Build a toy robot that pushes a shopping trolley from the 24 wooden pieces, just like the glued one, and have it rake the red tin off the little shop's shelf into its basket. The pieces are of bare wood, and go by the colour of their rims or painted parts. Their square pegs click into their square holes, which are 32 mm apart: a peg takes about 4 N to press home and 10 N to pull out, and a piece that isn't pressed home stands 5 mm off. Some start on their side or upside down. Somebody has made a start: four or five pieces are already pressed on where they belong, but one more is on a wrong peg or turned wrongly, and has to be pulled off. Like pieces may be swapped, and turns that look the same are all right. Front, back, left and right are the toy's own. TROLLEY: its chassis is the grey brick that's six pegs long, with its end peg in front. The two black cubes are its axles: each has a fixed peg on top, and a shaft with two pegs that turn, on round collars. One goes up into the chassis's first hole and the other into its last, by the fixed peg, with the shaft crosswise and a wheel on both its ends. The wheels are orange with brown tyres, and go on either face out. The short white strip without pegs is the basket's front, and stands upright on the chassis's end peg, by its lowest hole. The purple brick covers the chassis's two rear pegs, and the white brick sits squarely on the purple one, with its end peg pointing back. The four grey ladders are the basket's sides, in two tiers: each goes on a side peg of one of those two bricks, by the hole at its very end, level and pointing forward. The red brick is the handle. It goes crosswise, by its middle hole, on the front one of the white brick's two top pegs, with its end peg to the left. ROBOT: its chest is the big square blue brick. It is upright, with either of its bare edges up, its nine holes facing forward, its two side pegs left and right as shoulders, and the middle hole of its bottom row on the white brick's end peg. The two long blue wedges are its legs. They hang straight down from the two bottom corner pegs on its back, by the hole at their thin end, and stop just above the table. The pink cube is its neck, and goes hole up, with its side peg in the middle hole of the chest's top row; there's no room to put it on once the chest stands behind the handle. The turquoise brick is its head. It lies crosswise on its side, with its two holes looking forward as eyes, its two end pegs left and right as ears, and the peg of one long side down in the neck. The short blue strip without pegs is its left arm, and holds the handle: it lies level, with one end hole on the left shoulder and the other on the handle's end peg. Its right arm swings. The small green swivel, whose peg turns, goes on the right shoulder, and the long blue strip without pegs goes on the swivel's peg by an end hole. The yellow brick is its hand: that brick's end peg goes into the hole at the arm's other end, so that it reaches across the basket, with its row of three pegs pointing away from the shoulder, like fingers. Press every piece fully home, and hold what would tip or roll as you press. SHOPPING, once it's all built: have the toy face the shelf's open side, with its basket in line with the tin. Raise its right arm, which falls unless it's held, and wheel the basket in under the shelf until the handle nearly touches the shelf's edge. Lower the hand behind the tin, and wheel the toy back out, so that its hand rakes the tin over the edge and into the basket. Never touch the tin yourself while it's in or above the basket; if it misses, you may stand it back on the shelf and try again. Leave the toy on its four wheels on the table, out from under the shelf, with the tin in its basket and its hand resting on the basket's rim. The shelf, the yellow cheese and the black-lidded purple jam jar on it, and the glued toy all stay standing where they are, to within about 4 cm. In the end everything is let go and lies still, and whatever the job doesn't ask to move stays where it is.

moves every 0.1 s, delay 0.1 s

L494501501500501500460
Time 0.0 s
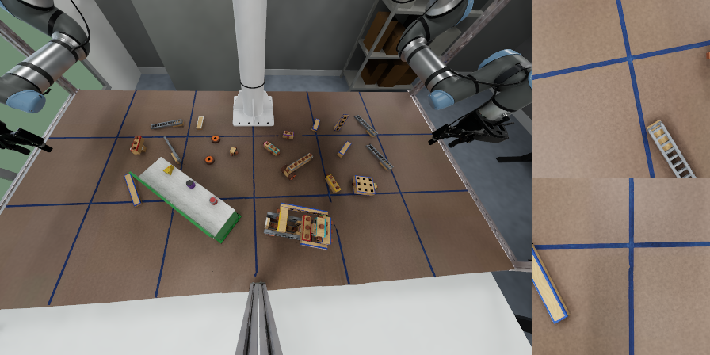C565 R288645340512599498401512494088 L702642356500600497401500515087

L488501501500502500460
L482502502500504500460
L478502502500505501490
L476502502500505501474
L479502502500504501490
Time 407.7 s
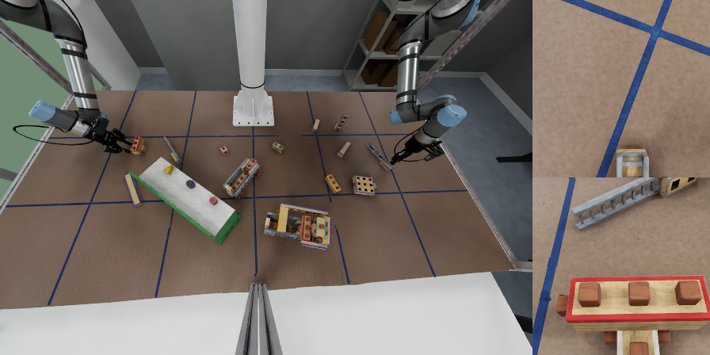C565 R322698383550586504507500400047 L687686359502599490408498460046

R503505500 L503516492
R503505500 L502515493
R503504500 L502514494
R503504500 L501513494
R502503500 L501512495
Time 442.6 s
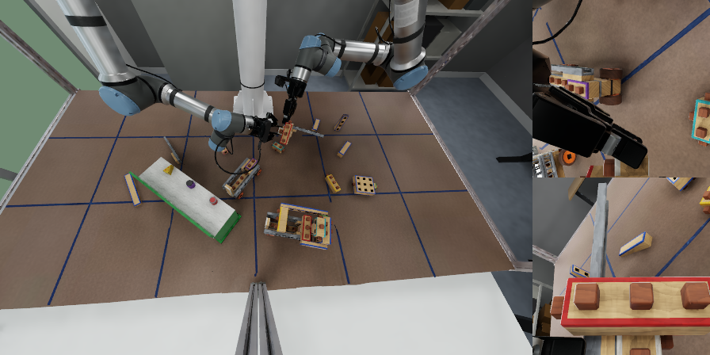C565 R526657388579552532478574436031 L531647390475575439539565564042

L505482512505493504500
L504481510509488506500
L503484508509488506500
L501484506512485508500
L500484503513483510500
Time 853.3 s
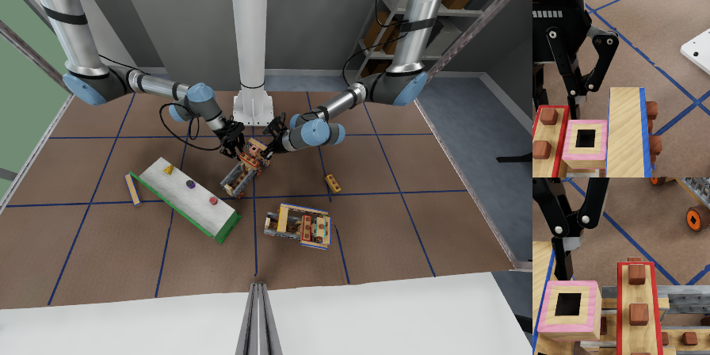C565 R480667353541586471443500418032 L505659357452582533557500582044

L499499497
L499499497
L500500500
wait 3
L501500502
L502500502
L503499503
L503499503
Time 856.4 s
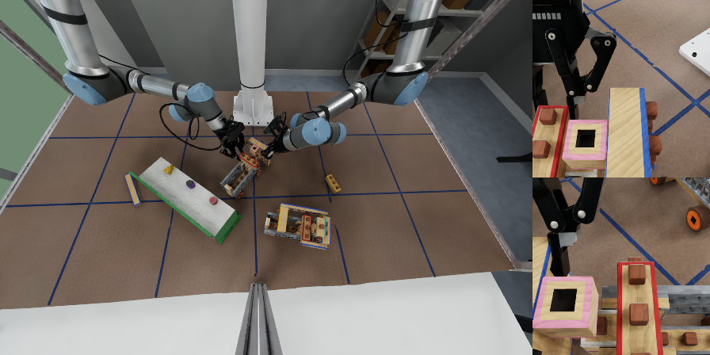C565 R480667353541586471443500418032 L506658358452582533557500582044

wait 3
L500501499
L500501498
L500501498
L499501498
L499500498
L499500498
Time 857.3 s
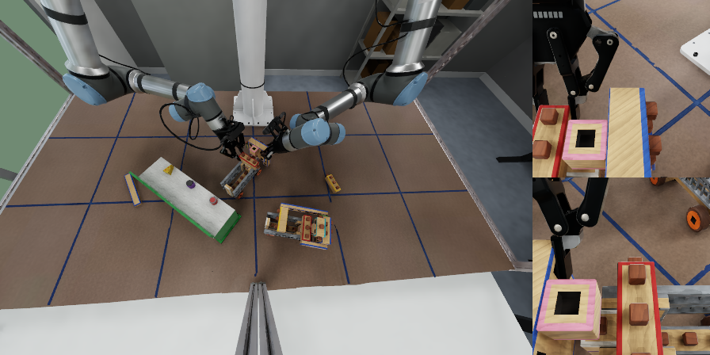C565 R480667353541586471443500418032 L506659357453582533557500582044

L499499498
hold
hold
hold
L500500500
hold
hold
hold
hold
L501499500
hold
hold
hold
hold
L500499499
L500498499
L500498498
L500498498
L499498498
L499498497
L500499498
L500499498
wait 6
L500499499
L499499499
L498500498
L498500497
L497500497
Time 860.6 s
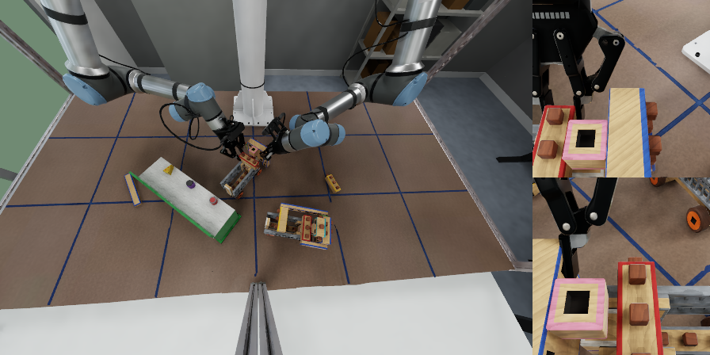C565 R480667353541586471443500418032 L505658356452582533557500582044

L497500497
L497500497
L497500497
L497500497
L497500497
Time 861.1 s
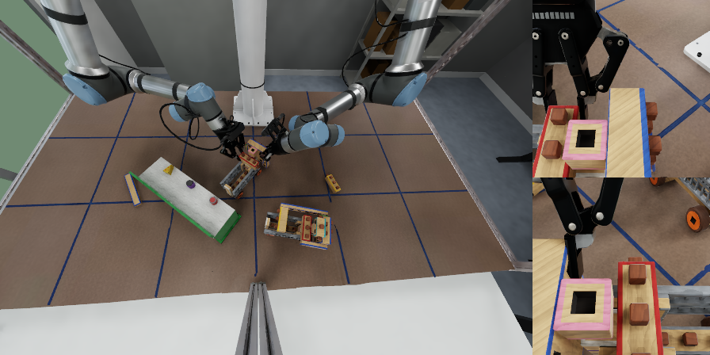C565 R480667353541586471443500418032 L504658355452582533557500582044

L498500497
L498500498
L499500498
hold
hold
R501500500500500500514 L499500499500500500514
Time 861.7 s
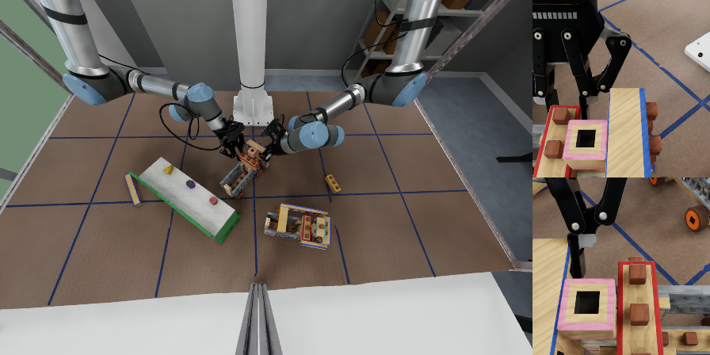C565 R480667352541586471443500418032 L504658355452582533557500582044

R501500500500500500510 L499500499500500500510
R501500500500500500510 L499500499500500500510
R501500500500500500510 L499500500500500500510
R501500500500500499510 L500500500500500500508
hold
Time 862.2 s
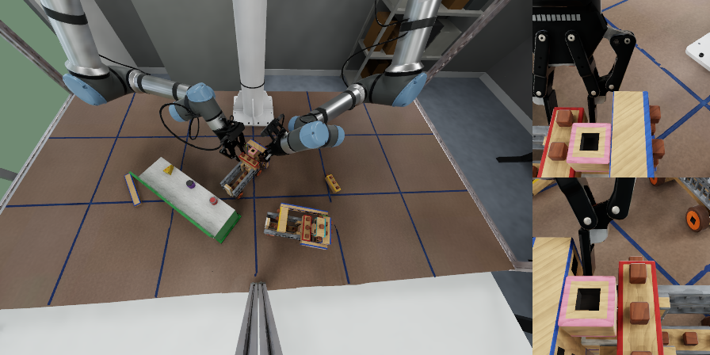C565 R480667352541586471443500418041 L504658354452581533557500582054

hold
hold
hold
hold
hold
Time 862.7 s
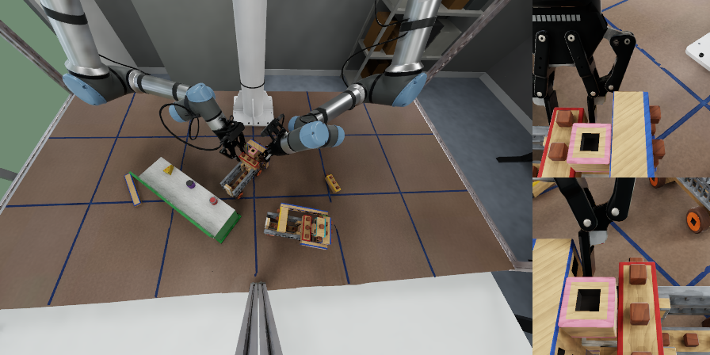C565 R480667352542586471443500418042 L504658354452581533557500582054

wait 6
R496492503 L504493497
R493485505 L508486494
R490480506 L511484494500499499500
R489477507 L513484493
R488476506 L514487495500498499500
R488476505 L514489496501497499500
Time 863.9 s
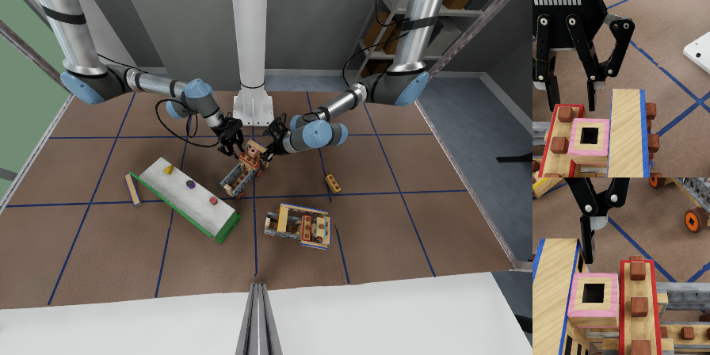C565 R478663354542586471443500418042 L507655353453582533557499582054

R488477505 L514490497501497499500
R490480504 L512491497501497499500
R487482503 L513497500501496498500
R485484502 L514503503501496498500
R482485500 L516508506502495497500
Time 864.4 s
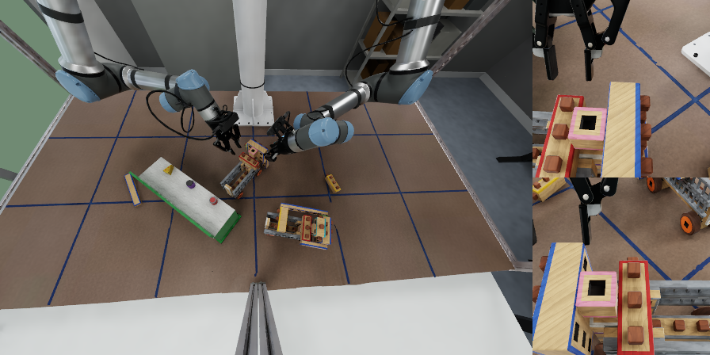C565 R474657356542586471443500418042 L510653353453582533554497584054

R480485500 L517511507502494497500
R479485499 L517513508502493496500
R479485499 L516514509501493496500
R479486499 L516514509501493496500
R482487499 L514512508501494497500
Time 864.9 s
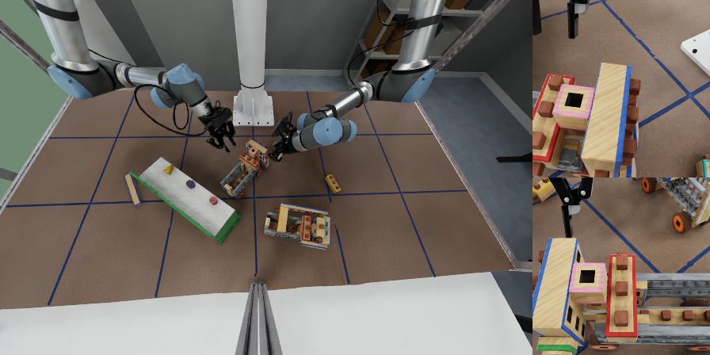C565 R468653356542586471443500418042 L516657355454583531548493588054

R481489498 L514512509501495497492
R480491497 L514512510501495497492
R479492497 L515512511500496497492
R478492496 L515513512500496497490
R478492496 L516513512500496498500
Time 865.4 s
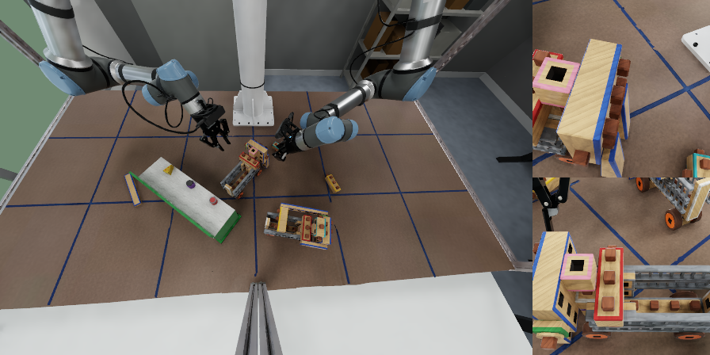C565 R462651356541586472443500418042 L520661358455584530543491590046

R478492496 L516513512500496498500
R478492496 L516513512500496498500
R480492496 L514511511500497498500
R482493496 L513511512499498498500
R484493497 L513511513499498498500
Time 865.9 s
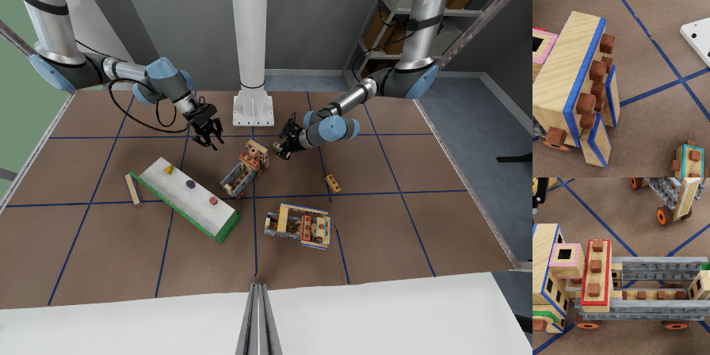C565 R456649355541586472443500418042 L525665362456585529539489591044

R485493497 L514511514498499498500
R486493497 L514511515498499498500
R486493497 L515510515498500498500
R486493497 L515510515498500498500
R487493498 L515510515
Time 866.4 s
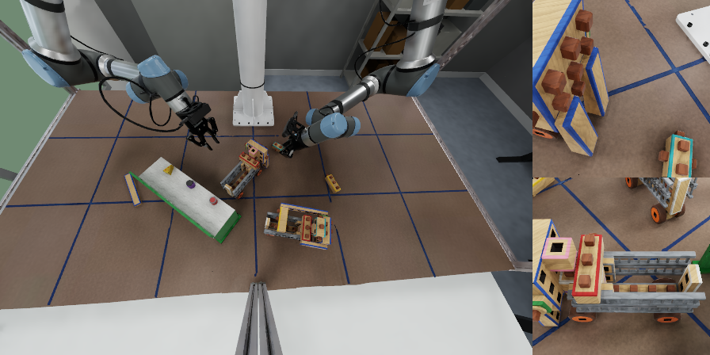C565 R451647354541586472443500418042 L529668367458586527538489592044

R488494498 L513509514498500498500
R491495498 L513509514
R494496498 L513508515498501498500
R497497499 L513508515498502498500
R499497499 L514508516497502498500
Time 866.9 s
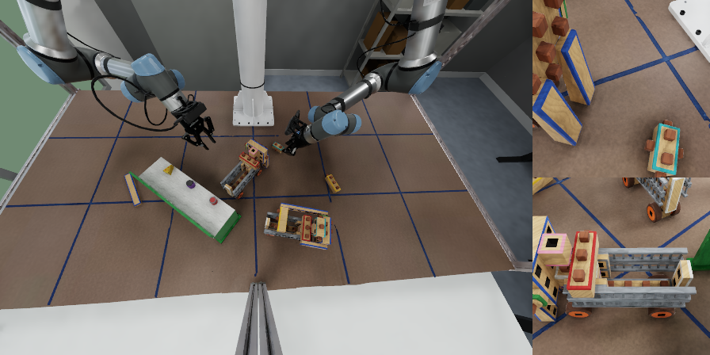C565 R448647354541586472443500418042 L534671371460588526538490592044

R500497499 L514509516497503498500
R500498499 L514509517497503498500
L515508517497503498500
L513507515497502498500
L513506515497502498500
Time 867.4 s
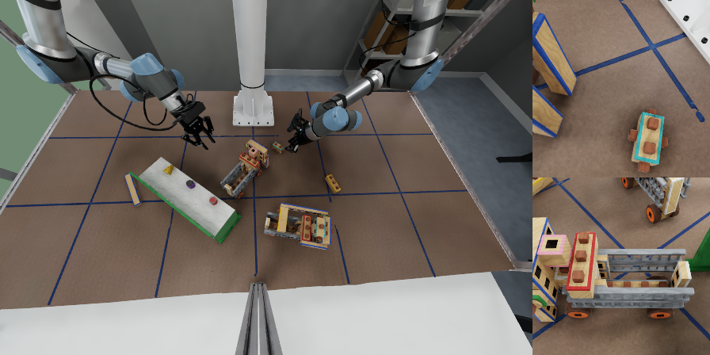C565 R448646354542586471443500418042 L538674376462589525541491591044

L514506515497503498500
L514506516497503498500
L515506517497504498500
L515505517497504498500
L515505518497504498500
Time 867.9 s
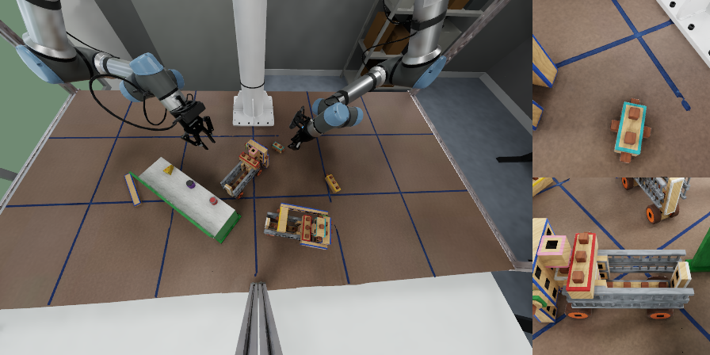C565 R448646354542586471443500418042 L543676381465591524543493590044

L515505518496504498500
L513504516497503498500
L514504515497504498500
L514503515497504498500
L515502516497504498500
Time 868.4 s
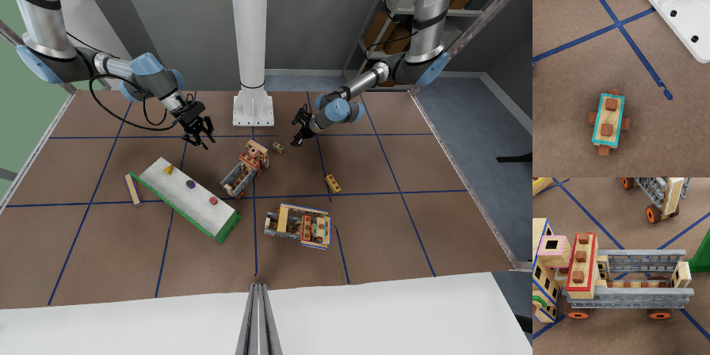C565 R448646354542586471443500418042 L547678387468592523547494588044

L516502517496504498500
L516502517496505498500
L516502517496505498500
L516502517496505498500
L514502516497504499500
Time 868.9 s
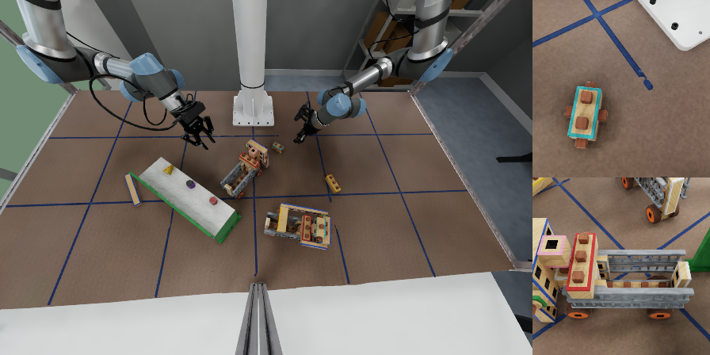C565 R448646354542586471443500418042 L552679392471593521551496586044

L515501516497504499500
L515500516497505498500
L515498516496505498500
L516498516496505498500
L516498516496505498500
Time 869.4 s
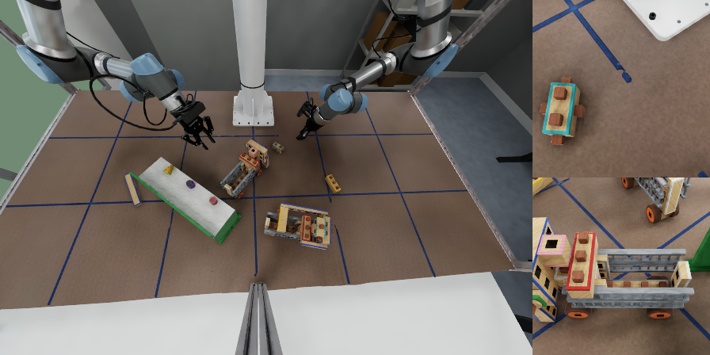C565 R448646354542586471443500418042 L557679398474595520555498583044

L517498516496505498500
L517498517496506498500
L515498515497505498500
L515497515497506498500
L515496514497506498500
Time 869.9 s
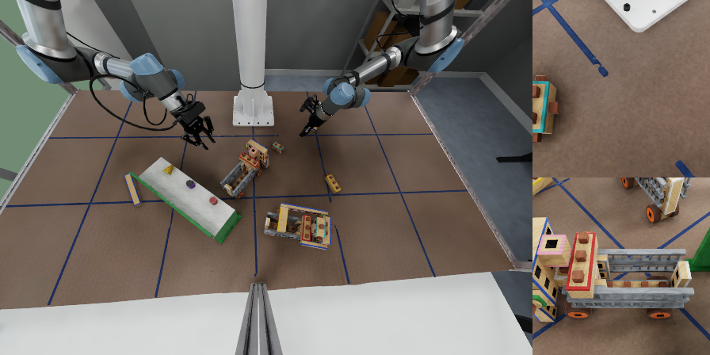C565 R448646354542586471443500418042 L562678402477596518559499581044

L516496515497506498500
L517495515496506498500
L517495515496506498500
L518495516496507497500
L517495516496507497500
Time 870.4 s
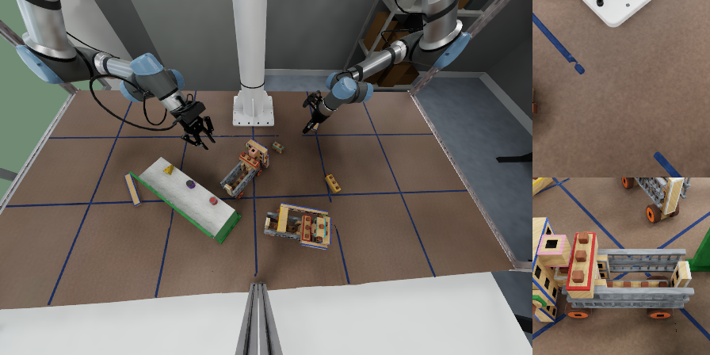C565 R448646354542586471443500418042 L567677407480597516564500577044

L516495514496506498500
L516495514496507498500
L516494513496507498500
L516494513496508498500
L517493514496509497500
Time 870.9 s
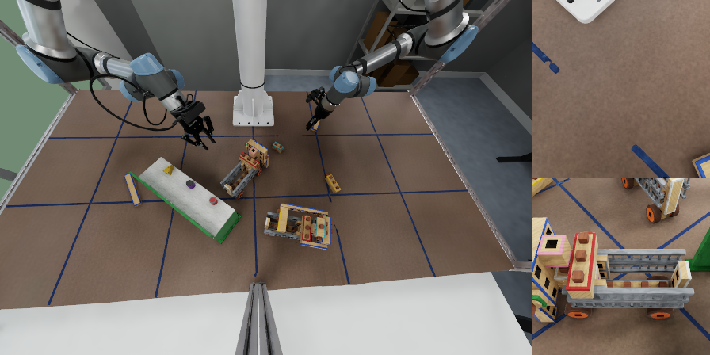C565 R448646354542586471443500418042 L573676412484598514570501571044

L517493514496510497500
L518493515496510497500
L514495511497508498500
L514496511496509498500
L515497511496511498500
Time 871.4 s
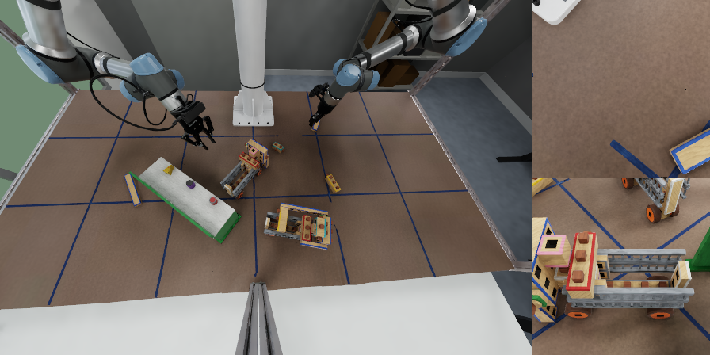C565 R448646354542586471443500418042 L577675416488598512576501565044

L516497512495514497500
L515497511496514498500
L516499511495518497500
L516501511495521497500
L514502509496519498500
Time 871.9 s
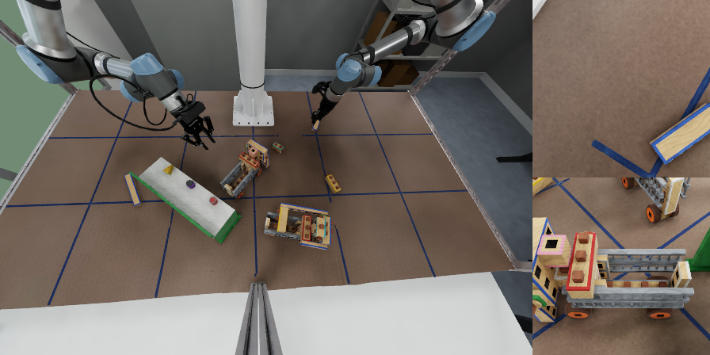C565 R448646354542586471443500418042 L582674420492599510585502552044

L512505508495522498500
L511507507495524498500
L508506505496520499500
L507508504496522499500
L505509503496523499500
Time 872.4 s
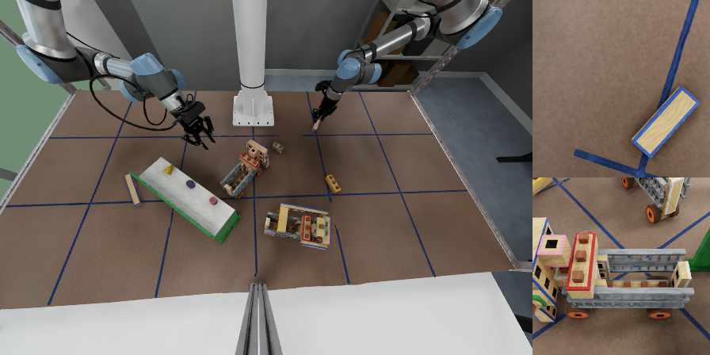C565 R448646354542586471443500418042 L586676422496600507595502532044

L504508502497520499500
L503510502497521499500
L503510501497521499500
L503510501497520499500
L502510500497519500500
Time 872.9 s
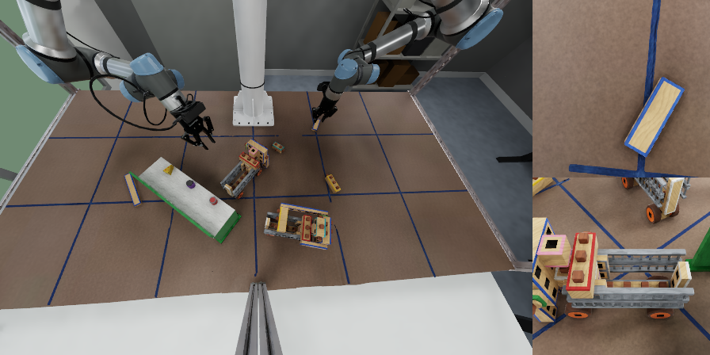C565 R448646354542586471443500418042 L587679423498600505599501510044

L501510500497518500500
L501510499498517500500
L500509499498516500500
L500507499498512500500
L499506499498511500500
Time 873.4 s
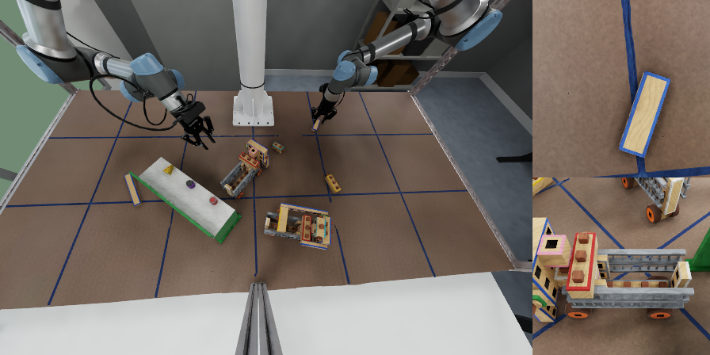C565 R448646354542586471443500418042 L587682423499600503600501492044

L498505499498511500500
L498505499498511500500
L498505498499510500500
L498505498499510500500
L498505498499509500500
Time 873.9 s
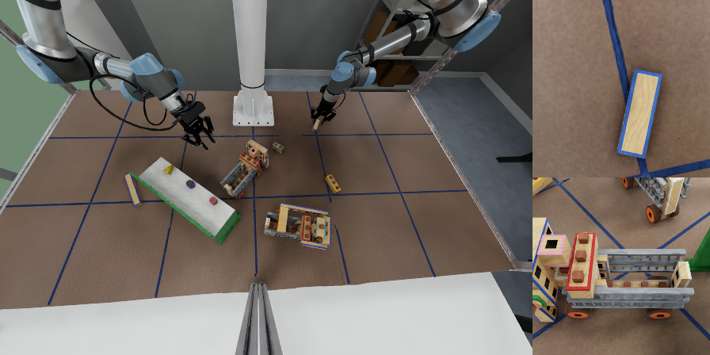C565 R448646354542586471443500418042 L587683424500600502598501481044

L499504498499508500500
L499504499499508500500
L499504499498508500500
L498504499498508500500
L498504498498508500500
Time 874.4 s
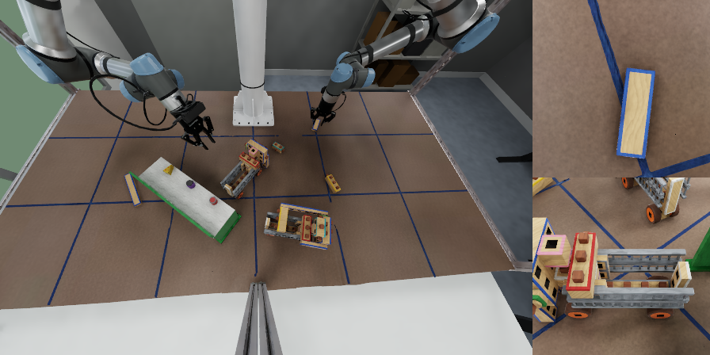C565 R448646354542586471443500418042 L587685424500600501596500473044

L498504498499508500500
L498504498499507500500
L498504498499507500500
L498503499499507500500
L499502499499505500500
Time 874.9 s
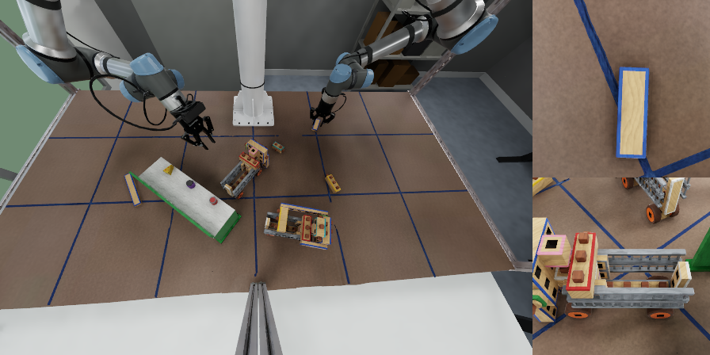C565 R448646354542586471443500418042 L587686423501600500594500465044

L499502499499503500500
L499501499
L499501498
L499500498
L498500498
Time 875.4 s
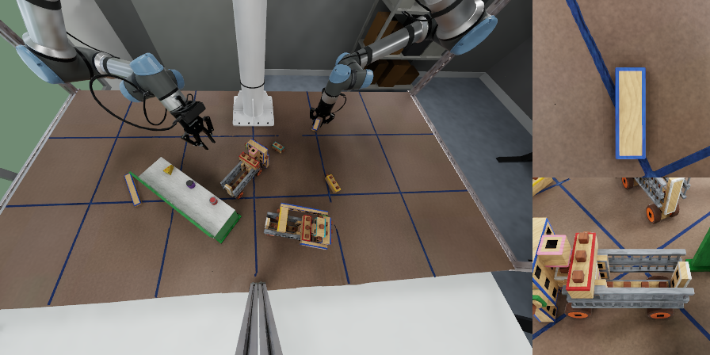C565 R448646354542586471443500418042 L587686423501600500593499463044

hold
hold
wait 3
L503504504
L504508508
L505512511
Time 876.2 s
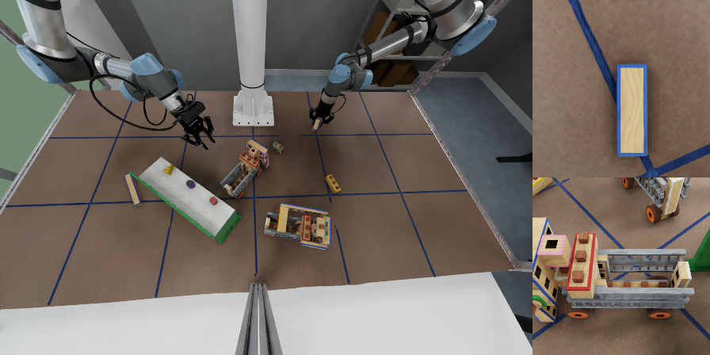C565 R448646354542586471443500418042 L587687423500600499593499463044

L506514513
L505512511
L504513509
L503513507
L503513505
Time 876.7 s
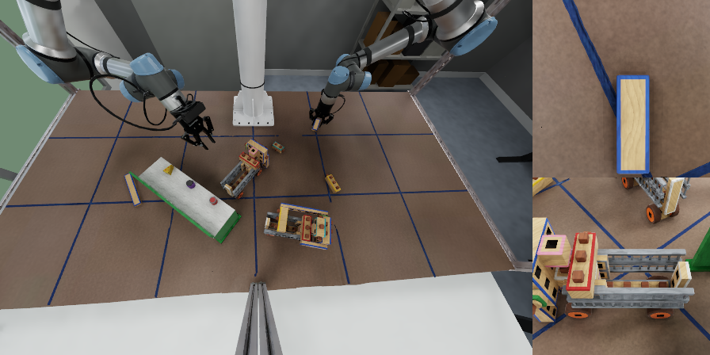C565 R448646354542586471443500418042 L588691426500600499593499463044

L502513504
L501512504
L500511503
L500509503
L500508502
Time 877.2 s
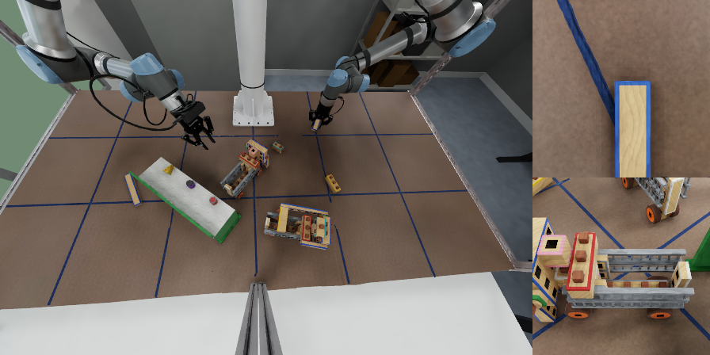C565 R448646354542586471443500418042 L588694427501600499593499463044

L500508502
L500507501
L500507501
L500507501
L499506501
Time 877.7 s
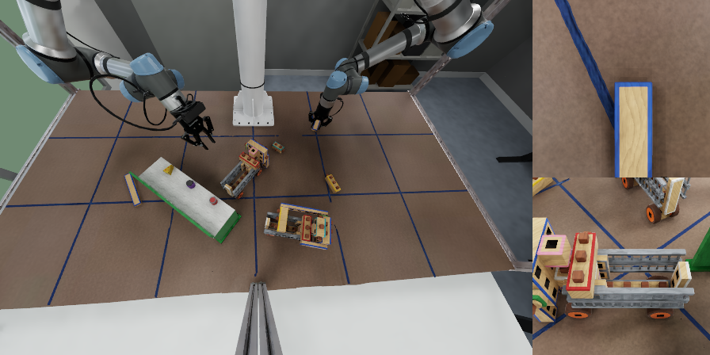C565 R448646354542586471443500418042 L589696427501600499593499463044

L499505501
L499505501
L499504501
L500504501
L500504501
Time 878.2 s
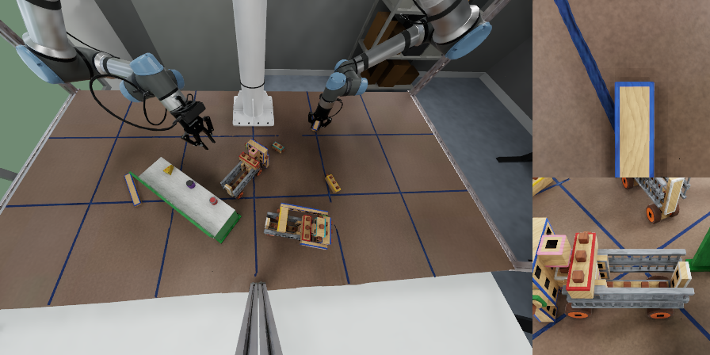C565 R448646354542586471443500418042 L588698427501600499593499463044

L500504501
L500504501
L499504501
L499504501
L499505501
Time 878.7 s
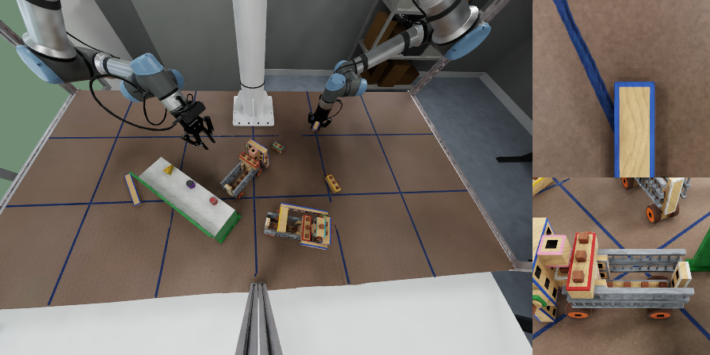C565 R448646354542586471443500418042 L588699427501600499593499463044

L500504501
L500503501
L500502501
L500501501500500501460
L499501501500500501460
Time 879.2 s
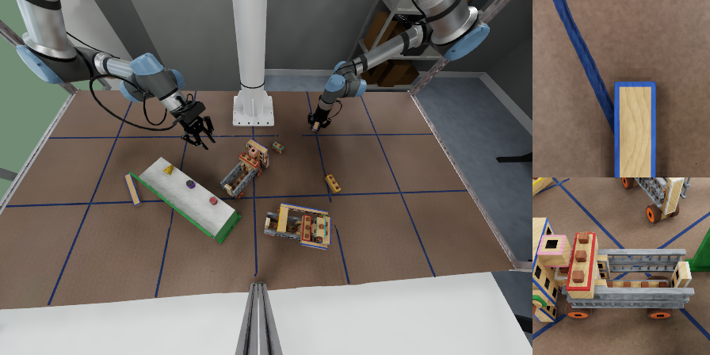C565 R448646354542586471443500418042 L589700427501600499593499463044

L499501501500500501460
hold
L501500501500500500468
L501500501500500500468
L501500501500500500468
